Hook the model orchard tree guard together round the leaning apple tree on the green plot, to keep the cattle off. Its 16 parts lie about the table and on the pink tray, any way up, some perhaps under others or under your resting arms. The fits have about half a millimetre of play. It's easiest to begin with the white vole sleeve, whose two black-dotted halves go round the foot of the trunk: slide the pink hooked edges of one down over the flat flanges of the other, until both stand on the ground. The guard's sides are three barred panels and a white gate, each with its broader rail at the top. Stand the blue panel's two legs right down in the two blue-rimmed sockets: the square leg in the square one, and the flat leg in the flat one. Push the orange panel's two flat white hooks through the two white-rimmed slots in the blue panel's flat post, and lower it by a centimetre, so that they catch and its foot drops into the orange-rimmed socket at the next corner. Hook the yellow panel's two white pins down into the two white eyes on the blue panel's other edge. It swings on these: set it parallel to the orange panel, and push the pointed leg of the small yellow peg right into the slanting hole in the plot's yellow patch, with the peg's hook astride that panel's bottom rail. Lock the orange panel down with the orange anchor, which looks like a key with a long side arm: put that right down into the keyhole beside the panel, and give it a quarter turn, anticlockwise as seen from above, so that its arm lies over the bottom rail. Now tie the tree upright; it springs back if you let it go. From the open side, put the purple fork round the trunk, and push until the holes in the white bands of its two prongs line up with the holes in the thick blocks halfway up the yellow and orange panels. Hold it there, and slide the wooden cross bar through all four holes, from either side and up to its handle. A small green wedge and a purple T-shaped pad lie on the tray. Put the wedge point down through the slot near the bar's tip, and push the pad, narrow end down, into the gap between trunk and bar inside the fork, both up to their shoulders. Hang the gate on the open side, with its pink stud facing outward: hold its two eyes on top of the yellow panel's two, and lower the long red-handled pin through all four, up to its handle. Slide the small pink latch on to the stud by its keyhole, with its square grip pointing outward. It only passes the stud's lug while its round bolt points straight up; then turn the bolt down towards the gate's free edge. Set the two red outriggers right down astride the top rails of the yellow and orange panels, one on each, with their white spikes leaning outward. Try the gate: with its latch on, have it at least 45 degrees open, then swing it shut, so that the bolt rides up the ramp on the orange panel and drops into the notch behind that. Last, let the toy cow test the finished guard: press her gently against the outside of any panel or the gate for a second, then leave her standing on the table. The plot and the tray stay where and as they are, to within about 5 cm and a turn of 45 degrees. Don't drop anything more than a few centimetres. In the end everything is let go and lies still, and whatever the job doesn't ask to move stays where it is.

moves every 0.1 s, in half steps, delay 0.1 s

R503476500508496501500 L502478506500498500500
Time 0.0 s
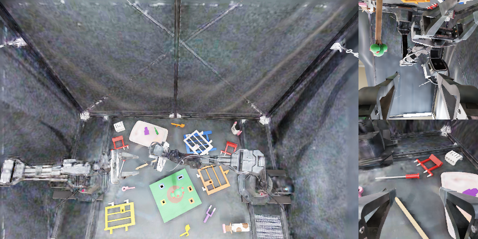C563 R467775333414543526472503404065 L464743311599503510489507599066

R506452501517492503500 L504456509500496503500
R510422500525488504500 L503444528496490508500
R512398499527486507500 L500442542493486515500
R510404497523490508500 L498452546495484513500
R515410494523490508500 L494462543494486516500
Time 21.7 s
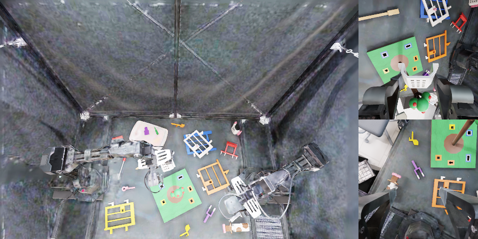C563 R563730267465592482544500410065 L496735308542591499590459516051

L518472426517520500490
L516482440513516501490
L512484442513514498490
L512482437516514498490
L513476422518518497490
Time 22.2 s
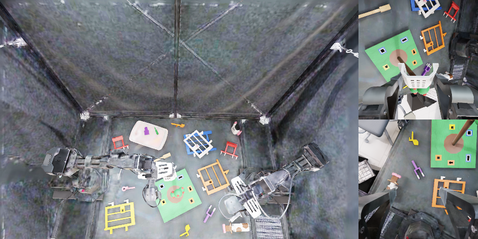C563 R563730267465592482544500410065 L498730296543590503590457502051

L509486437512514499490
L510490439514510500490
L511490436517510500490
L509488417519512499490
L507492434514510500490
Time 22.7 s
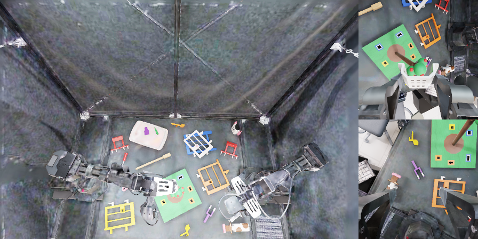C563 R563730267465592482544500410065 L499725280545589509589457487051

L507504438517506500490
L512514437521502502490
L510520421525502504490
L506516437517504503490
L511534453519498506490
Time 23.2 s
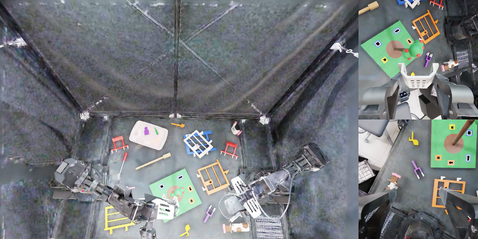C563 R563730267465592482544500410065 L500727265543588519589461477051

L520550466523490508490
L523566464526488509490
L519572469524488510490
L518574484524486510490
L522576499524484513490
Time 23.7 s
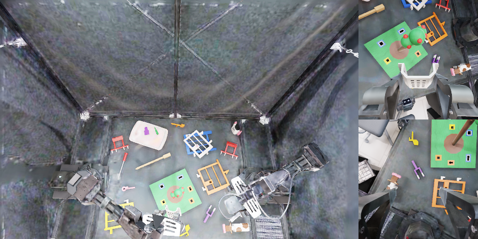C563 R563730267465592482544500410065 L504741259533587537594473480051

L516550501516490508490
L513550505515488507490
L514558512516486506490
L516572518520484510490
L513550518515488507490
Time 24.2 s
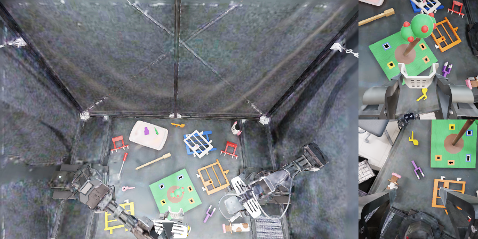C563 R563730267465592482544500410065 L507756260522584550598483486051

L511550522515486507490
L511558526517484507490
L511572529521482509490
L509550523516488506490
L506548525516488506490
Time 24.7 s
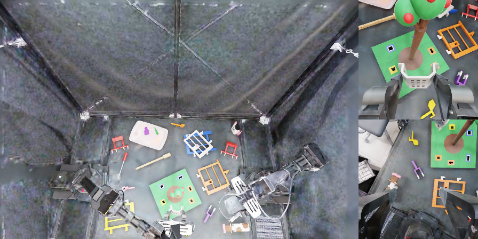C563 R563730267465592482544500410065 L508769264511579560599491494051

L504556529519486506490
L503568532521482509490
L504546527516488506490
L502546530516488506490
L498548531518488504490
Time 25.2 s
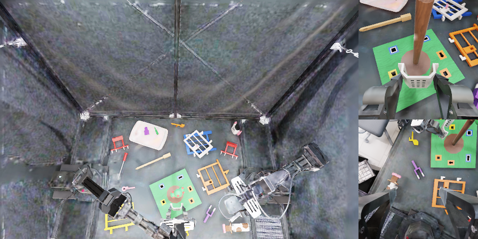C563 R563730267465592482544500410065 L508782269499572570600498503051

L496550532518488504490
L498542531515490504490
L497528524512494503490
L497516527508496501490
L497506530506498501490
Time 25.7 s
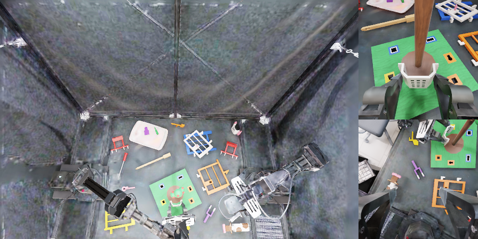C563 R563730267465592482544500410065 L507793274492565575600501510051

L498502531
L499494530
L500486524
L499480523
L500480520
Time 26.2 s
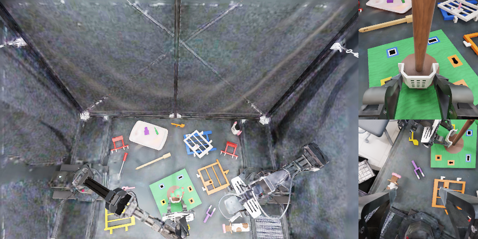C563 R563730267465592482544500410065 L506797279490564576599503510051

L499482523
L500482517
L501480512
L501478509
L500478507
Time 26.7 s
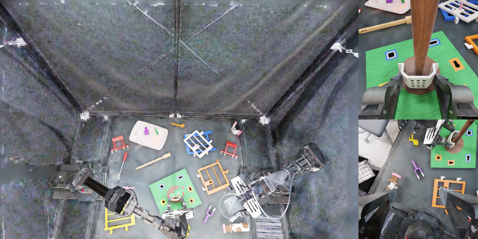C563 R563730267465592482544500410065 L506798281490564576599503510051

L501476504
L502476506
L502476506
L502476506
L502476506
L502476506
L500482507
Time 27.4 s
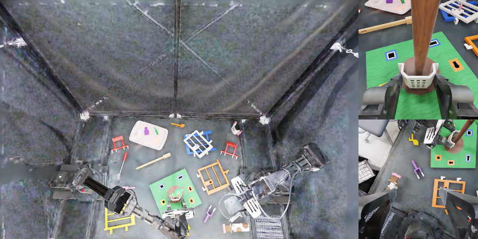C563 R563730267465592482544500410065 L506796281491564576599502510051

L499490506
L500496503
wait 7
L502500503
L502502506
L503504508
L503506508
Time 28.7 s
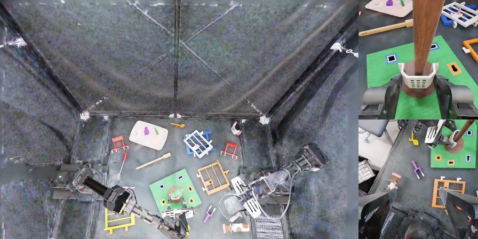C563 R563730267465592482544500410065 L506795282491564577599501510051

L502512506
L501516502
L502518499
L500522500
L498526501
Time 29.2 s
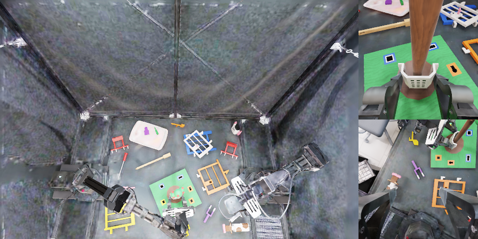C563 R563730267465592482544500410065 L507796283492564576599500510051

L497526500
L497526500
L497528500
L497528500
L497524500
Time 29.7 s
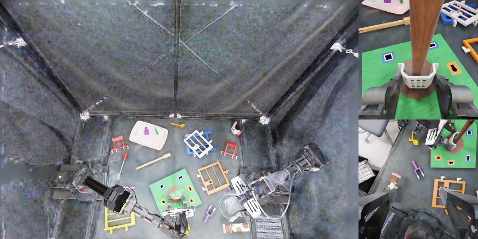C563 R563730267465592482544500410065 L507797283493565576599499510051

L497524500
L497524500
L497524500
L497524500
L497524500
L497516500
L498516501
L497516500
L498516501
L498516501
L497516500
L497516500
L498516501
L498516501
L497516500
L498516501
L497516500
L497516500
L497516500
L497516500
L498516501
L500500500500500500490
L500500500
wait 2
L499502498500500500514
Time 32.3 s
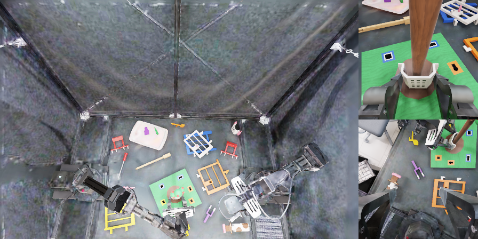C563 R563730267465592482544500410065 L507798283492564576599500510051

L499502498500500500513
L500502500500500500511
hold
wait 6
R501514522504500492500 L502484482
R501530546511502487500 L504468460
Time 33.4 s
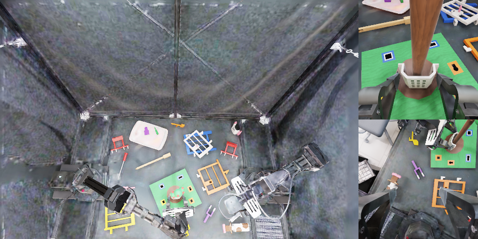C563 R563731267466592482545500411065 L507797283491564576599500511063

R506542567513504481500 L506450449496502498500
R511550573515504477500 L501442440490504497500
R514552574516504474500 L501436440489504495500
R511538549509504481500 L501456460492504496500
R513536550506504481500 L497450465487502492500
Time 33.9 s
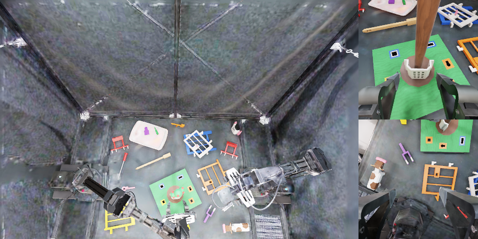C563 R564739282478597493543503410065 L507787274492567574599498512063

R517540559508504477500 L493438466479502491500
R521546571509506474500 L492414461473504487500
R517534552505506479500 L496422466478504486500
R518534553505506479500 L490424465478504486500
R521538561504504475500 L486420463475504486500
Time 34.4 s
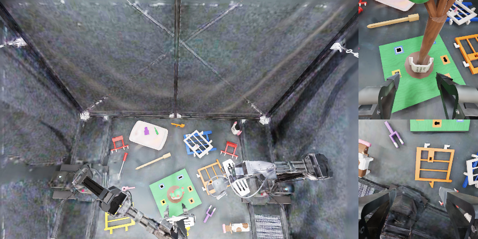C563 R567745293492600497543501410065 L506777269495576564599496512063

R526542575505506472500 L482408461473504483500
R522532555504506478500 L485430469479504488500
R521532554503508480500 L481434477479504488500
R525536559503506476500 L476426477476504487500
R528540573503510473500 L474412477472504485500
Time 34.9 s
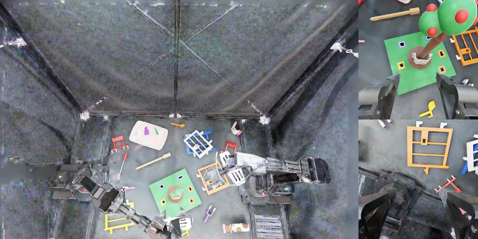C563 R571752306508600501540497408065 L502763264503586551599489513063

R522530555500508480500 L479434481479502488500
R521528554502508482500 L478436494482500488500
R523530563503506480500 L476430505481498487500
R525536573504510478500 L475416513478498486500
R521528554503508483500 L484438512483498490500
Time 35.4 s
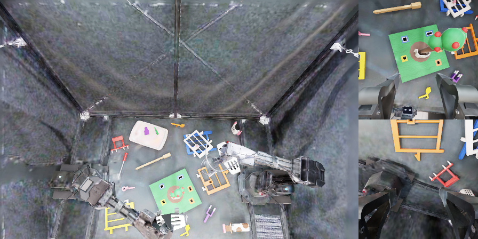C563 R575759320523597502534494406065 L497748263510592538597483515063

R521526554503506483500 L489450533487494489500
R520530562504504482500 L489454550491490491500
R521534574506508481500 L488448563490488490500
R518524556505506487500 L492462547493490493500
R517522554506504488500 L494472551495490493500
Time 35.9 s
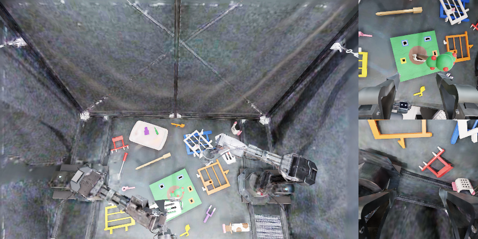C563 R577764332534594504529494405065 L495739272513594533595479522063

R514524564510504486500 L493478559498488494500
R515528576510504483500 L494476573498484494500
R512518558507502490500 L498482558499488496500
R515518558507502490500 L496488560498488494500
R516522567509500489500 L494492563498488494500
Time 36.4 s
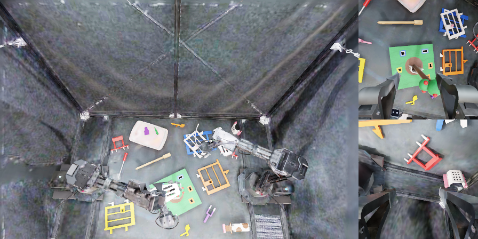C563 R580771345543590509527496404065 L494735286512594533592477532063

R520526576510502486500 L491490573499486491500
R515518556507502490500 L495492558498488494500
R520518555507500490500 L494500556497490492500
R524524564506498488500 L490508561497490492500
R528528573508500487500 L487510571495488489500
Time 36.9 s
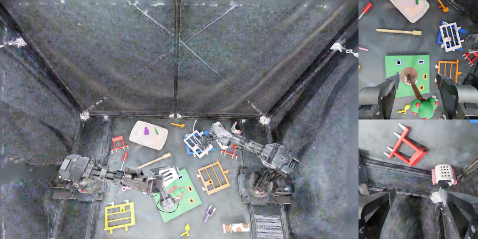C563 R583778359552584514528499404065 L492735300513593533587473541063

R525518556507502490500 L491508556494490492500
R527520552506498491500 L497504527497494495500
R532526556505496489500 L501502504
R537532562503498488500 L502502496
R532522548503500490500 L504500495
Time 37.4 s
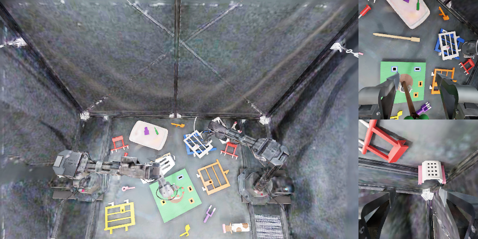C563 R588786372559579518529500404065 L490736309514593533584471546063

R531518537503500493500 L503500493
R530518528504498495500 L504500495
R532518524 L504500495
R530516515501500494500 L503500493
R530514511 L504500495
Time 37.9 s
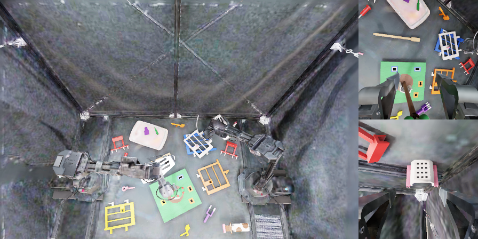C563 R593791378561577520531501405065 L490736309514593533584471546063

R526510509 L504500495
R525508507 L504500495
R523506505 L504500495
R522508504499502496500 L504500495
R523506505 L504500495
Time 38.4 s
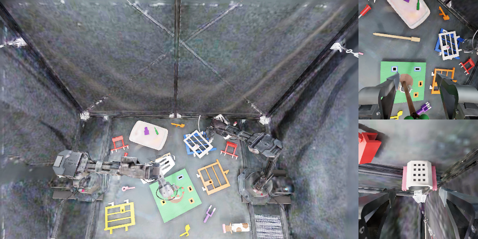C563 R595794380561576520531500405065 L490736309514593533584471546063

R521502502 L504498495
R519498499 L504500495
R515496497 L502500496
R514496495 L504500495
R514496495 L502500496
R512496496 L504498495
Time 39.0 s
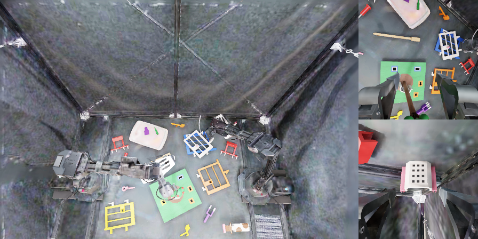C563 R596795381562576520531500405065 L490736309514593533584471546063

R512494499 L502500496
R512494499 L504500495
R510494497 L502500496
R510494497 L504498495
R509494499 L504500495
R509494499 L504500495
R509494499 L504500495
R506494498 L503500498
R504494499 L502500496
R501494502 L504500495
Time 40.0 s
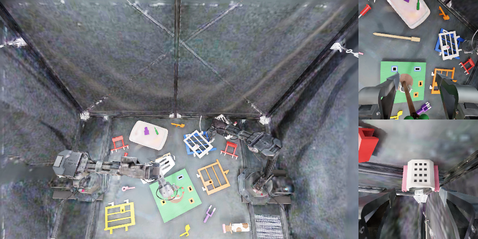C563 R597795381563575519530499405065 L490736309514593533584471546063

R501496502 L502500496
L502500496
L505500497
L504500495
R500496500 L504500495
L502500496
L504500495
L504500495
L504500495
L504500495
R503506500 L502500496
R505510504 L503500498
R506512505
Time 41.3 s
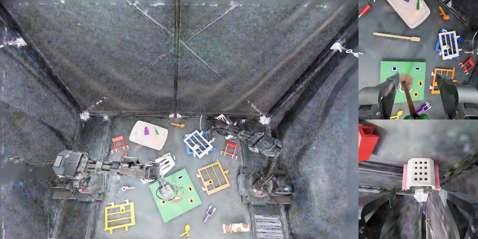C563 R598794381563575520530500405065 L490736308515593532584471546063

R508514504
R510518503
R508518501
R508520501
R510522503
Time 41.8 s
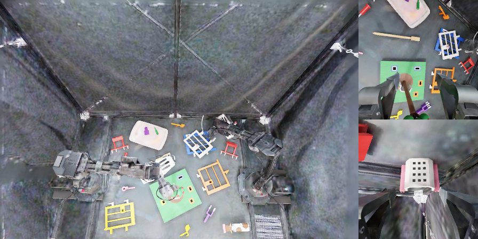C563 R600796382562576520530501405065 L490736308515593532584471546063

R510520503
R511520502
R511522502
R508518501
R507518500
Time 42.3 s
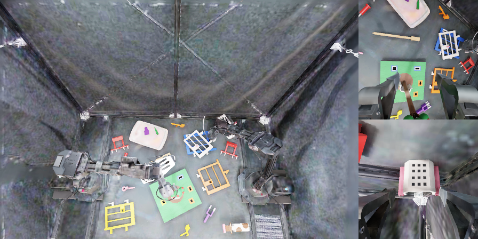C563 R602798383562576520530501405065 L490736308515593532584471546063

R507518500
R506516498
R504512499
R502510499
R502510499
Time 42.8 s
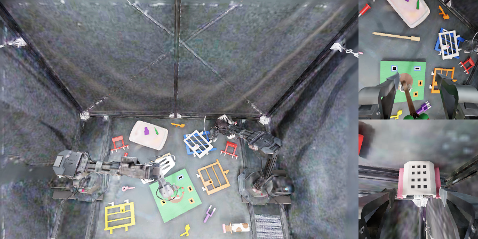C563 R602800383562576520530501405065 L490736308515593532584471546063

R502508499
R500506500
R500504500
hold
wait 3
R500502500500498500460
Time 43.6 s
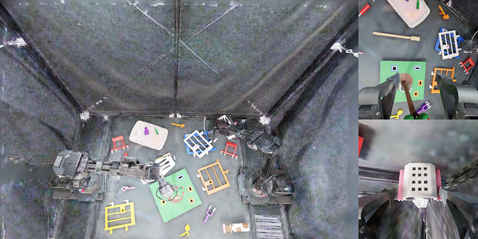C563 R603801383563575520530500405065 L490736308515593532584471546063

R500500500500498500460
R499500498500500500460
R499500498500500500460
R499500498500500500460
hold
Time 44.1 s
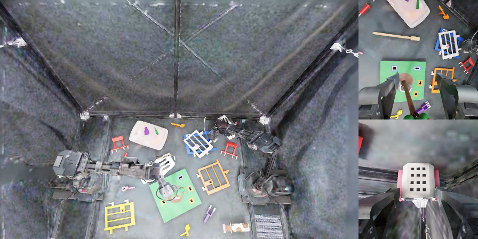C563 R603801383563575520530500405052 L490736308515593532584471546063

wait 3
R499476498 L485494506496498498500
R499452498 L470488514492496496500
R489430491502506503490 L449484524487494492500
R480426485503512505490 L441486530484492492500
R475434486505514507490 L445490527485492493500
R467458482503512508490 L454498518489494495500
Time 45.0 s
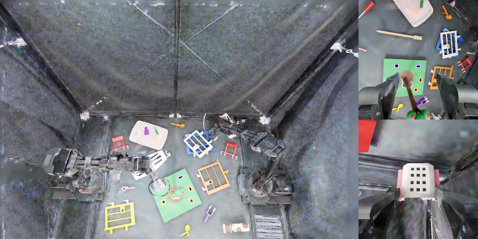C563 R602791380564576515523499403052 L482731311521595524580469552063

R466474483503512508490 L462504512490496497500
R468484483505512507490 L467508509492496499500
R473486487505510507490 L471508508494496499500
R476488490503506505490 L475510510496496501500
R477488492503506505490 L479510508496496501500
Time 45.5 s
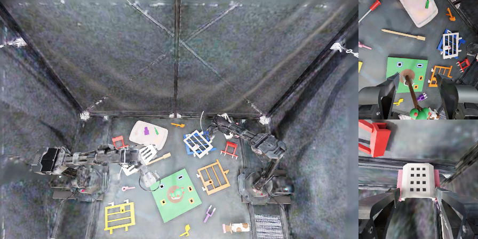C563 R598789375563577509514500401052 L475729313525595519577468555063

R475486493503506505490 L481510508496496501500
R477488492503504505490 L481512508496496501500
R478488494503504505490 L483512507496496501500
R482490496 L489514505
R484490502 L493516505
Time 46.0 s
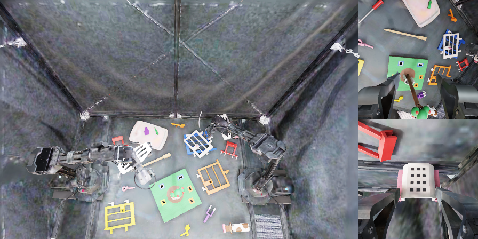C563 R596788373562578507510501400052 L472728313527595517576468557063

R485492503 L498516504
R488490504 L499516506499498506500
R488490504 L499516506499498506500
R488492504 L499516506499498506500
R488490504 L499516506499498506500
R488492504 L498516504499498506500
R488490504 L498516504499498506500
R488490504 L498516504
R488492504 L499516506
R488492504 L500516503
R488490504 L501516504
R488490504 L498516504
R488492504 L501516504
R488492504 L501516504
R488492504 L501516504
R488490504 L501516504
R488492504 L501516504
R491492504 L500516503
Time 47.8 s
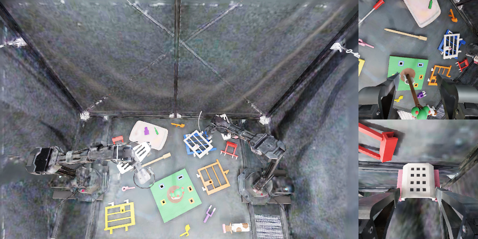C563 R596788373562578507509501400052 L471728314527595517575468558063

R491492504 L498512501
R492492503 L500508500
R492494503 L500508500
R492494503 L500508500
R492492503 L500506500
R492492503 L500504500
R492494503 L501504502
R483494490501508504490 L501504502
R470496475501514504490 L500506500
R461494466501518504490 L500506500
